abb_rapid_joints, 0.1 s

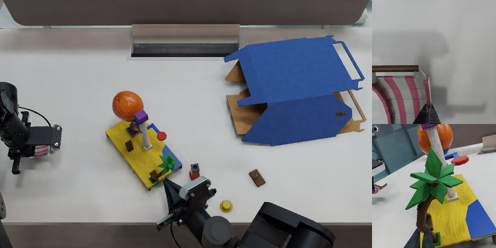R joints 55 125 38 88 16 17, 319 61 86, 78 62 -2, 59 -75 -31, 6. L joints 16 125 104 -65 0 102, 416 429 49, 1 2 -100, -100 -9 -1, 3. Camera -3 10 867, 53 1 -85, 1 -100 -1
T_ROB_R: MoveAbsJ [54.7,125.3,38.1,87.6,16.1,16.7], vmax, fine, tool0;
T_ROB_R: g_MoveTo 6.3;
T_ROB_L: MoveAbsJ [16.0,125.1,103.7,-65.4,-0.3,101.5], vmax, fine, tool0;
T_ROB_L: g_MoveTo 2.5;

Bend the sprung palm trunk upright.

T_ROB_R: g_MoveTo 6.5;
T_ROB_L: MoveAbsJ [13.2,120.4,96.8,-61.7,0.0,106.4], vmax, fine, tool0;
T_ROB_L: g_MoveTo 0.0;
